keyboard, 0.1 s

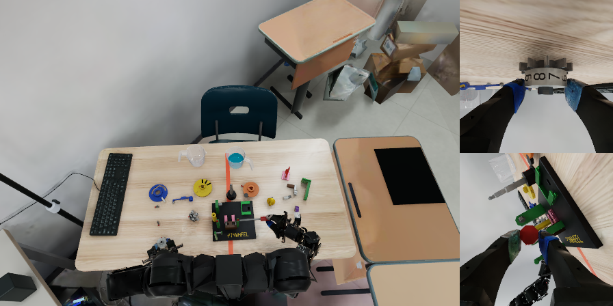R 140 1153 342, -75 35 56, 3 87 -50, 18. L -311 1220 259, -29 70 65, -91 0 -40, 42. Camera 1242, -1 87 50, 100 2 0

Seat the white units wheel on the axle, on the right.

R> x14 L> d1 r10 s1 l1 x14
